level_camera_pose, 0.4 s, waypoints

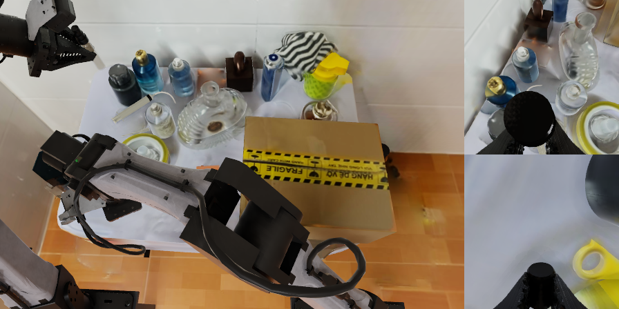R -236 657 211, -18 98 11, -42 -18 89, 17. L -263 444 415, 71 63 29, 33 7 -94, 17. Camera 678, -1 90 43, 100 1 0
R441664303482598511458482589017 L434611354571563529533507406017

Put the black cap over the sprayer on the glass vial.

R443653306450587498460479589011 L434611354571564529533507406003
